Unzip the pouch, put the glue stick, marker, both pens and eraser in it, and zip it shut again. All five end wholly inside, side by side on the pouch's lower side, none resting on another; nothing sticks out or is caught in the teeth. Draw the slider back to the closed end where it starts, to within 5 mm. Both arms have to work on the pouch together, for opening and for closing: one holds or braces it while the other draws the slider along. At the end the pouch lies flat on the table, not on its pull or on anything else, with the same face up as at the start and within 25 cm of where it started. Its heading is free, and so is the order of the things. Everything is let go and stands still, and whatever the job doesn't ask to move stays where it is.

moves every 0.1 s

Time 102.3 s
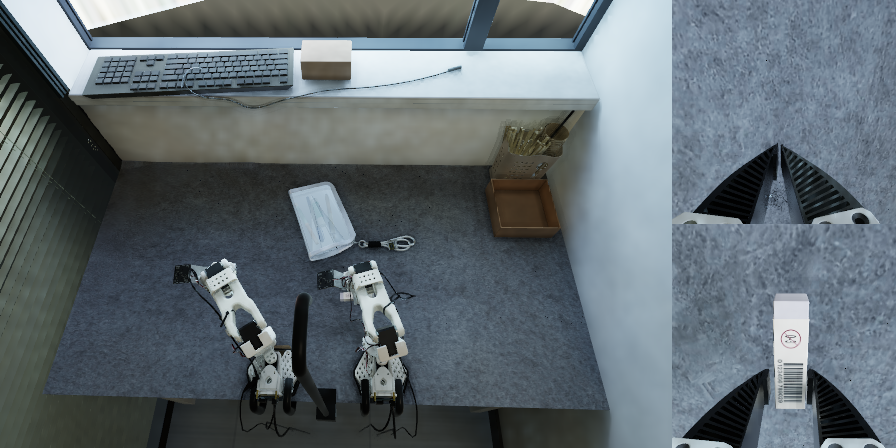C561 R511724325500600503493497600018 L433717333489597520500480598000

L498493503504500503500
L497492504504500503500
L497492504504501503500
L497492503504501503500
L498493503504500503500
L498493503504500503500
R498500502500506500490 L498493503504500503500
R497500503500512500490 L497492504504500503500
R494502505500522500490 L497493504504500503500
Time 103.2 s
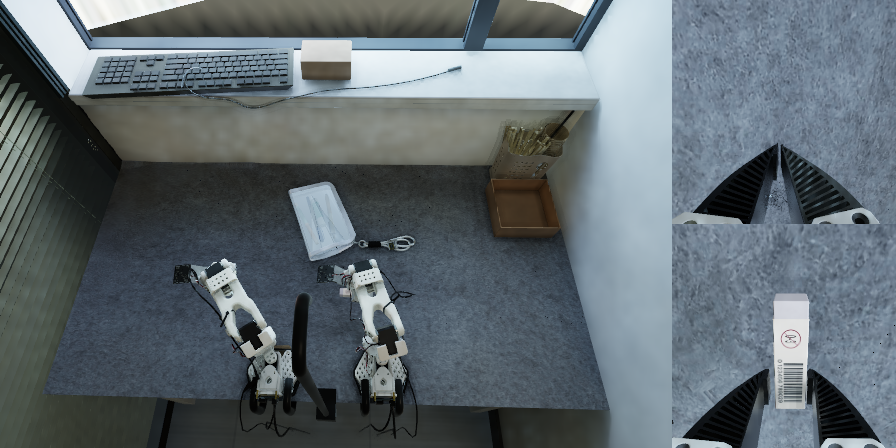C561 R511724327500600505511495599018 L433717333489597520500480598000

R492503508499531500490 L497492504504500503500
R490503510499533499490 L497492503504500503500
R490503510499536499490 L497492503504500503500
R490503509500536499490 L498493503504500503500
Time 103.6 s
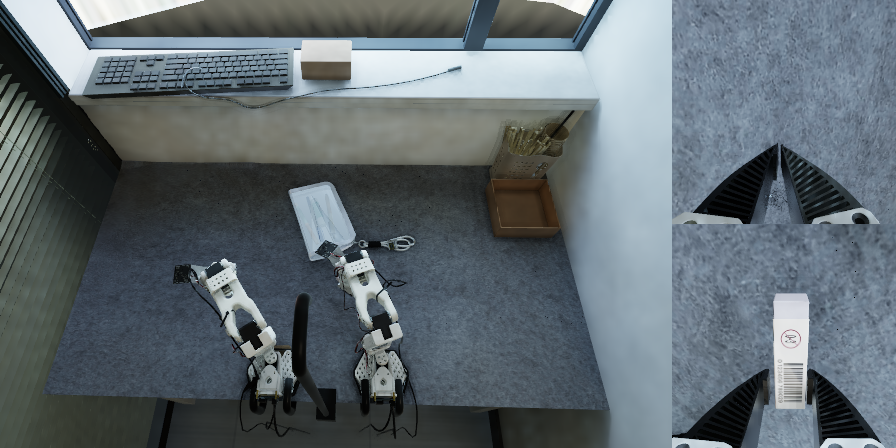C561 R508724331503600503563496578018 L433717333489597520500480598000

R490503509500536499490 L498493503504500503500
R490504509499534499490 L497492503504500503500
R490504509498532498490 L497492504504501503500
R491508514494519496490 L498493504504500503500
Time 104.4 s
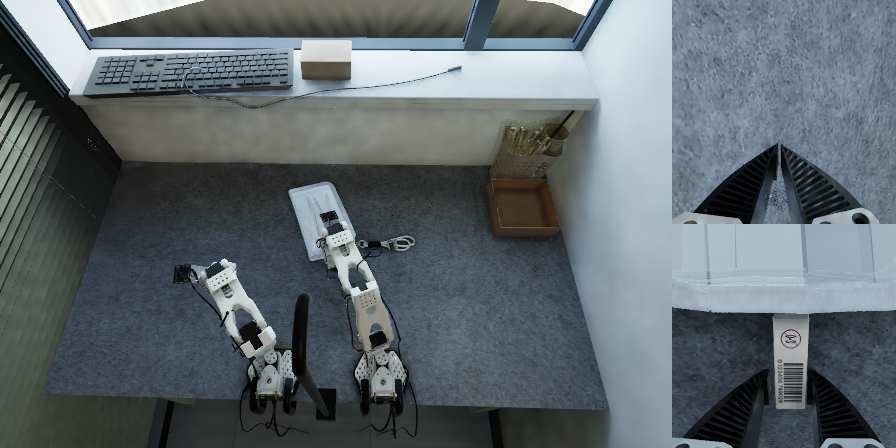C561 R501729345508599494594494533018 L433717333489597520500480598000

R492506520505499502490 L498493503504500503500
R494507515505499502490 L498493503504500503500
R495507512504499502490 L497492503504500503500
R497506506 L497492504504500503500
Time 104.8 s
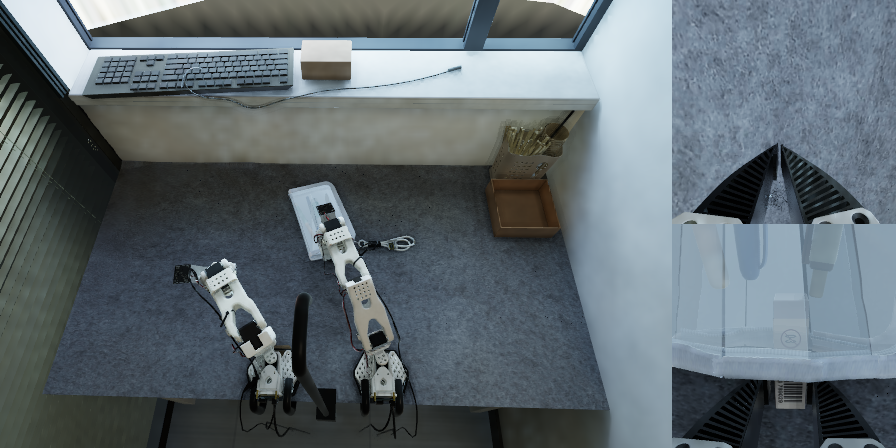C561 R499730351505600502594494533018 L433717333489597520500480598000

R498503500 L497493504504500503500
R499502498 L497493503504500503500
R500503498 L498493503504500503500
R500503498 L497492504504500503500
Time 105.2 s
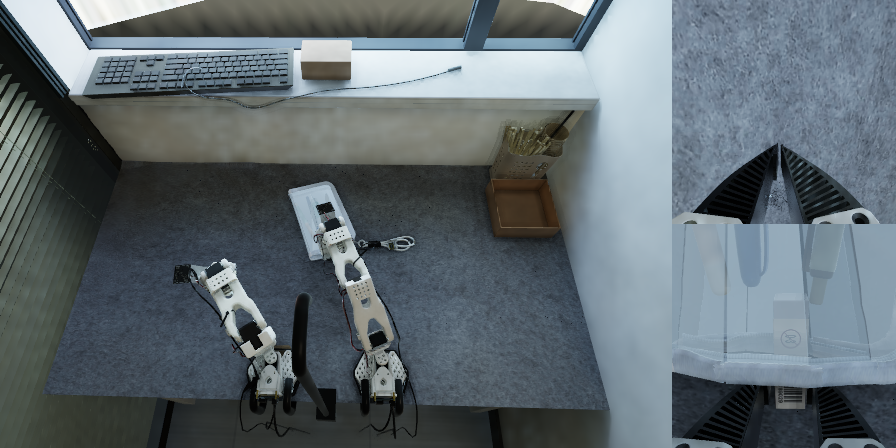C561 R498730352505600503594494533018 L433717333489597520500480598000

R499503497 L497492504504500503500
R499503498 L497492503504500503500
R500502498 L497492503504500503500
R500503497 L498493503504500503500
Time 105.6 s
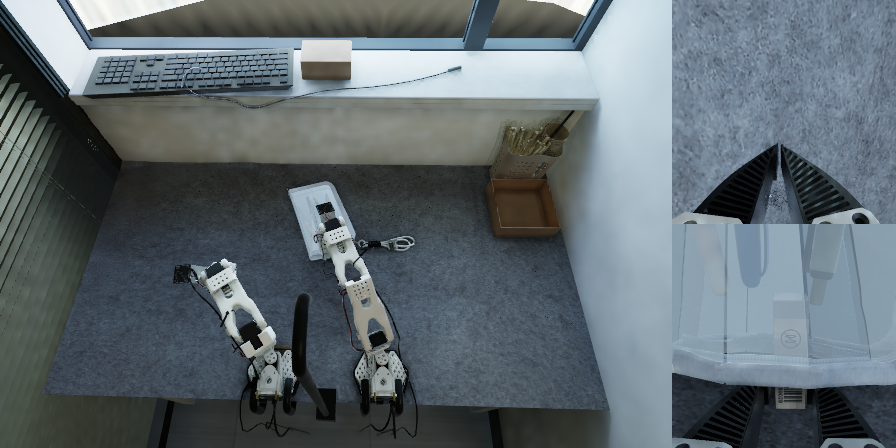C561 R498731352505600503594494533018 L433717333489597520500480598000

R499502498 L498493503504500503500
R499502498 L497492503504500503500
R500502498 L497492504504500503500
R499503497 L497492504504500503500
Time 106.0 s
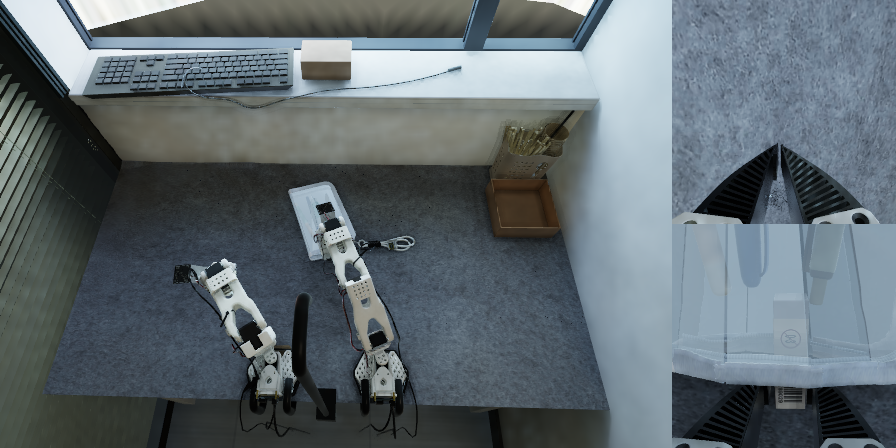C561 R498730352505600503594494533018 L433717333489597520500480598000

R499502498 L497493503504500503500
R500503498 L498493503504500503500
R499502498 L498493503504500503500
R499502498499499500514 L497492504504500503500
R499503498498499499510 L497492504504500503500
R499503498498499499508 L498493503504500503500
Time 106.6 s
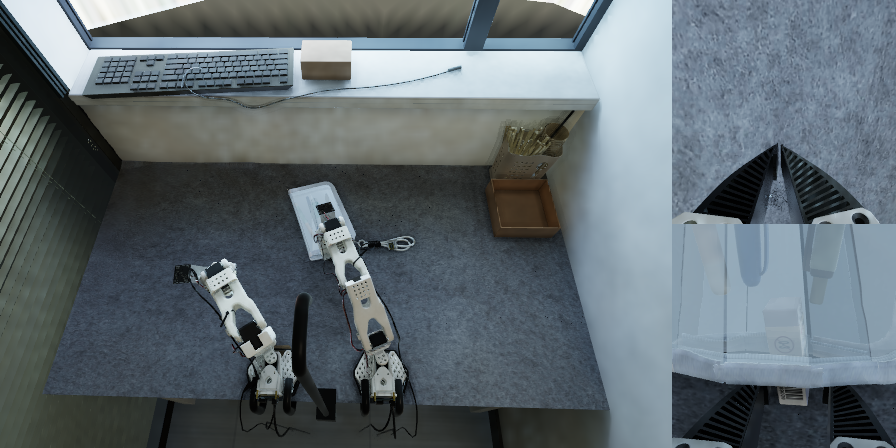C561 R498730352505600503594494533027 L433717333489597520500480598000

R499502498 L498493503504501503500
R500504497 L497492504504500503500
R499502498 L497492504504500503500
R501495494 L497492504504500503500
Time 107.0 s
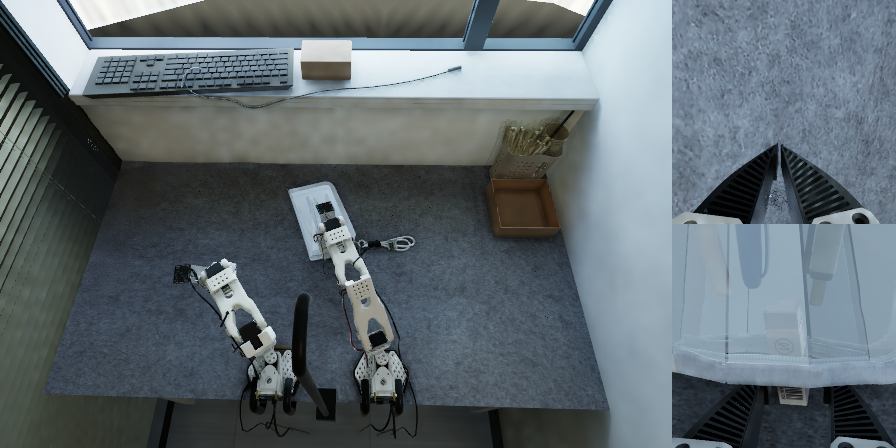C561 R499730351506600502594494533027 L433717333489597520500480598000

R502488488498498499500 L498492503504500503500
R501484489502491501500 L497492503504500503500
R500487492504484502500 L497493503504501503500
R500495495507475502511 L498493503504500503500
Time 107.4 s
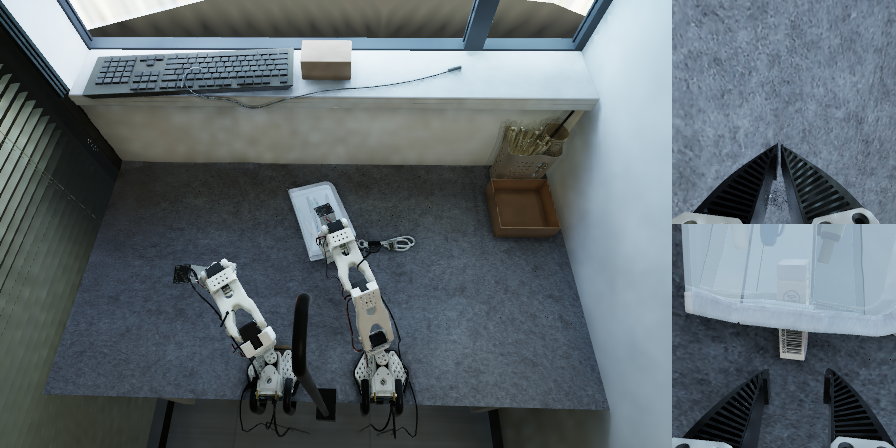C561 R500725348504600504590494543027 L433717333489597520500480598000

R499501498510467502511 L498492503504500503500
R499503497511462500516 L497492504504500503500
R499503498513459498511 L497493504504500503500
R499504498514458496515 L498493503504501503500
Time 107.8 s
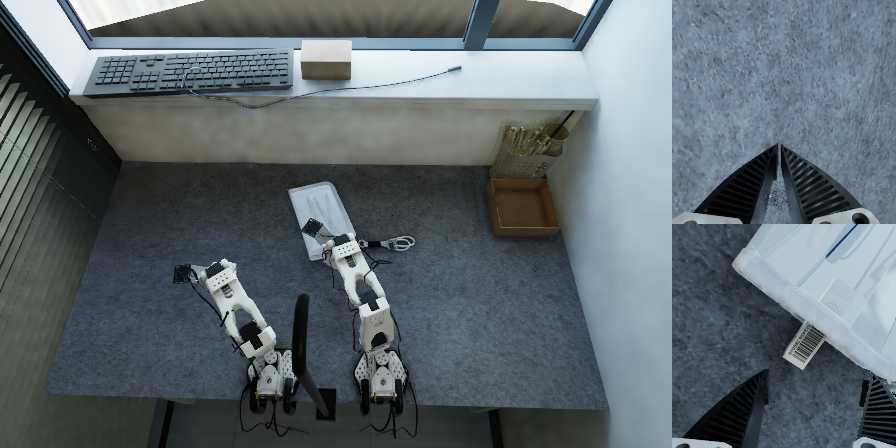C561 R499725349494596526547480586047 L433717333489597520500480598000

R498503498515459494510 L497492503504500503500
R498503498516460492515 L497492504504500503500
R499503498517461490510 L498493503504500503500
R500505498515467490512 L498493503504500503500
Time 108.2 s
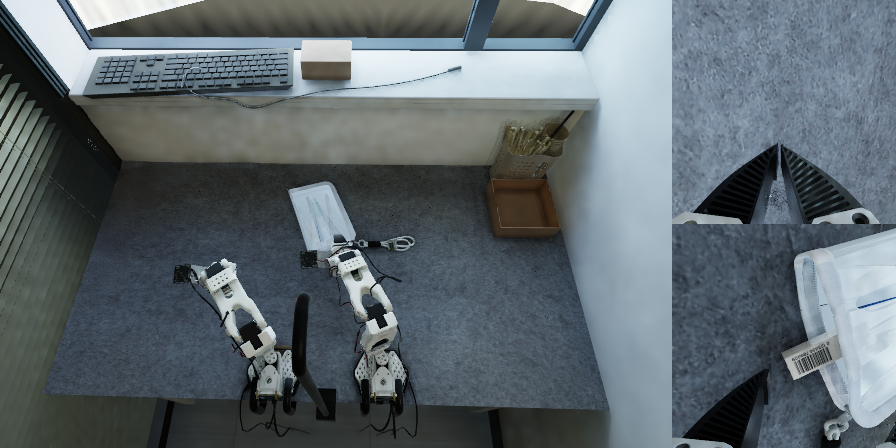C561 R497725349484589543488455589064 L433717333489597520500480598000

R500507499513474491507 L497492504504500503500
R499512501507486495505 L497492504504500503500
R500517502501497498500 L497492504504500503500
R501513500 L498493503504500503500
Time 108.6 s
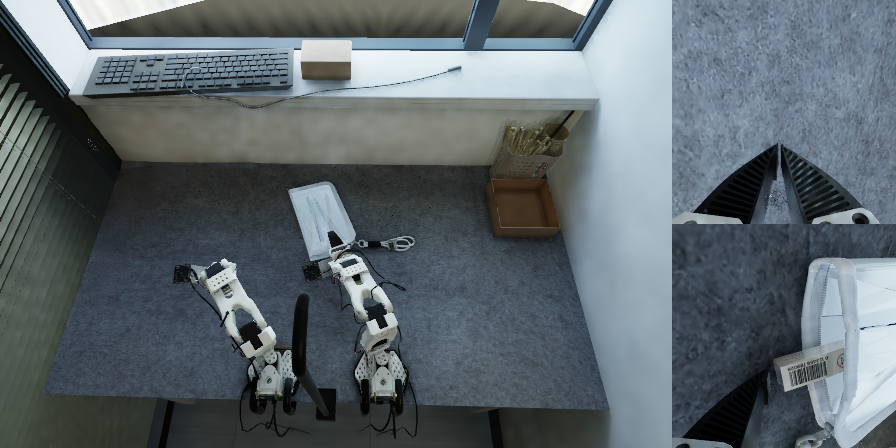C561 R497728351481584550471446579070 L433717333489597520500480598000

R501509497497499498500 L497492503504500503500
R500505498 L497492503504501503500
R501504498 L498492504504501503500
R501504498 L498493503504500503500
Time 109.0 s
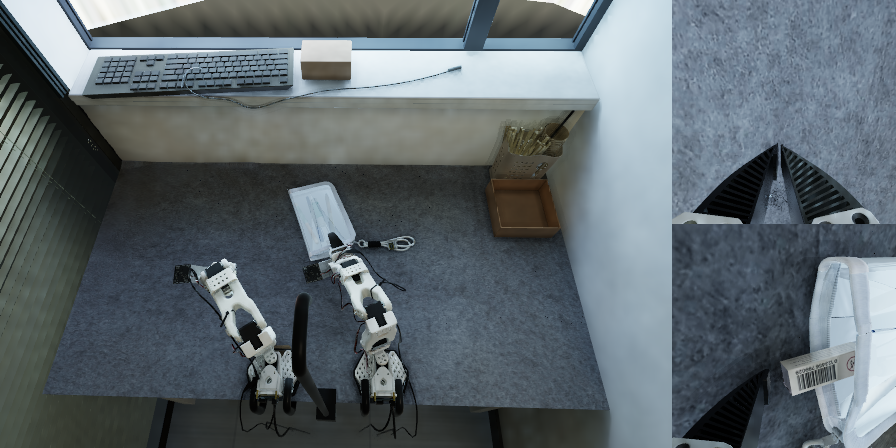C561 R497729350481585549471447580070 L433717333489597520500480598000

R501504498 L497493503504500503500
R500503498 L498492504504500503500
R500503498 L498492504504500503500
R500503498 L497493503504501503500
R501503498 L497493503504501503500
R501503499 L497492504504500503500
R500503498 L497492504504500503500
R500503498 L498493503504500503500
R499503504 L498492503504500503500
R497503510500499499500 L498492504504500503500
R496502513502499500500 L497493503504500503500
R495501514503499500500 L498493503504501503500
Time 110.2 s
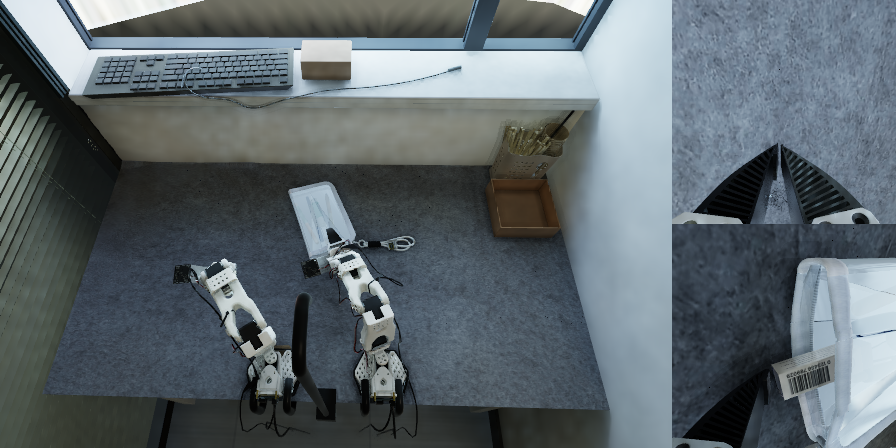C561 R496729355481584551471446579070 L433717333489597520500480598000

R495500514506499502500 L498492504504501503500
R495499514509499503500 L497492504504500503500
R495500512511499504500 L497493503504500503500
R496501510512499504500 L498493503504500503500
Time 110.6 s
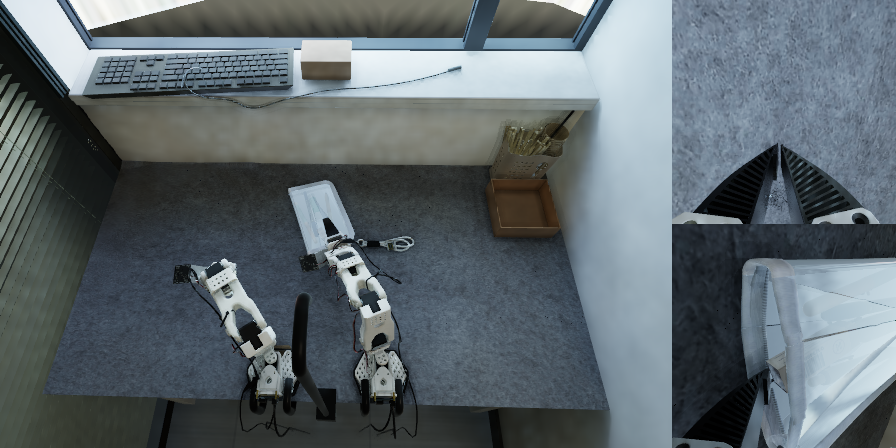C561 R493727361476573564475432569070 L433717333489597520500480598000

R497502507512499504493 L498492504504500503500
R497504505511499504493 L497492504504500503500
R498504505510499503492 L497493503504500503500
R498504505509499503500 L498493503504501503500
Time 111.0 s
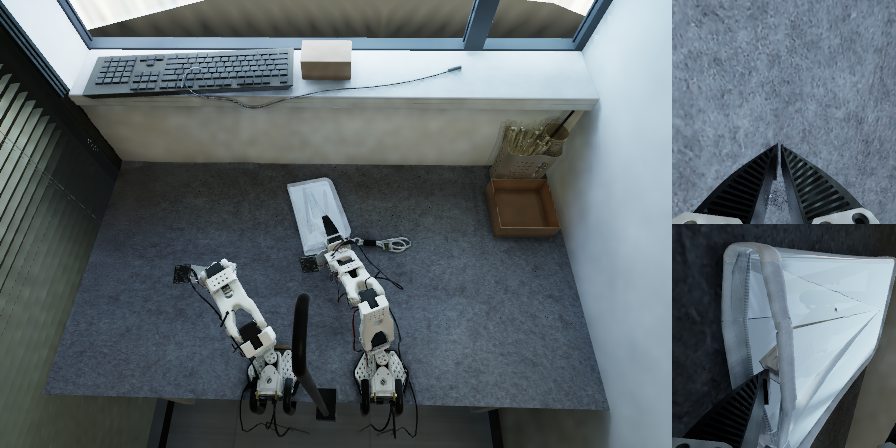C561 R492725365471558576480418554062 L433717333489597520500480598000

R499505501504499501500 L497492503504500503500
R500505498 L497492504504500503500
R500505497 L497492504504500503500
R500505497 L498493503504500503500
R500506497 L498493503504500503500
R500505497 L497492504504500503500
R500505498 L497492504504500503500
R500505498 L498493503504500503500
R501506497 L498493503504500503500
R500505497 L497492504504501503500
R500505498 L497492504504501503500
R500505498 L498492503504500503500
R500505497 L498492503504500503500
R500505497 L497493504504500503500
R500505498 L497493503504500503500
R501503495500499499500 L504492510505503503500
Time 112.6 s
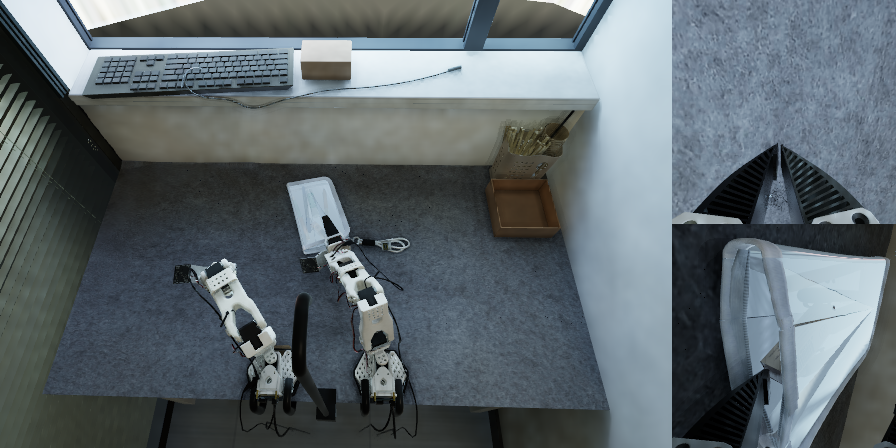C561 R491726366470555578481417552061 L433717333489597520500480598000

R502502493 L511492518507506503500
R503502490501499500500 L524492532510511503500
R503500488503499500500 L533492543512514502500
R501500487504498501500 L538492547513514500500
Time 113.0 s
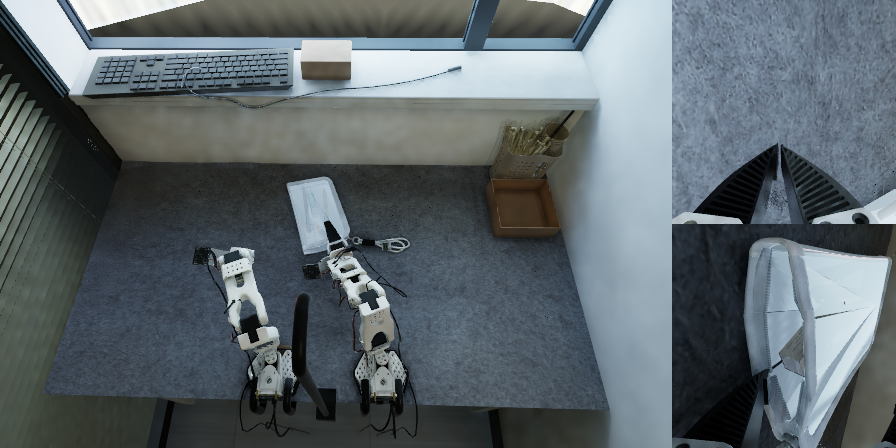C561 R493726362469552580482415549061 L444717346493595529515472595000

R499498489505498501500 L539492548514512499500
R495502490505496501494 L540492547513509497500
R490501492507495502494 L541491547512507496500
R488504491506494502493 L540490546513505495500
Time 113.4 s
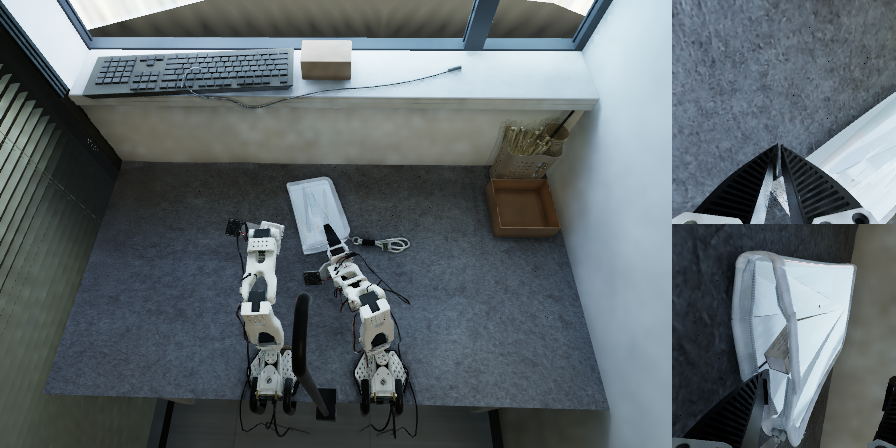C561 R491723360465540585485408537055 L461717364502591541523459588000

R489507490505494501500 L540490545512503494500
R491507491503495501500 L534494538510502494500
R494506493502496500500 L528498529508502495500
R496506495 L516508516505501497500
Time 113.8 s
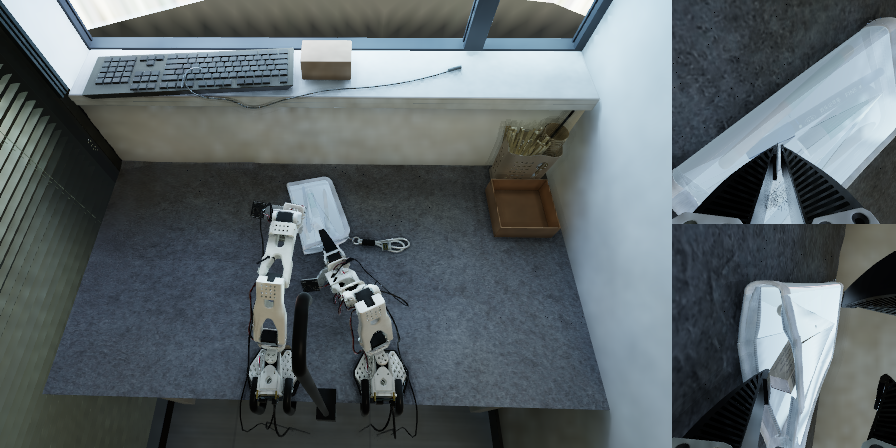C561 R489724359460533586487406531052 L472720378508586550521450584000

R498506495498498498500 L508515506504501499500
R498505495498498498500 L504514501501501500500
R498504496 L503509499500501500500
R498503496 L504503500
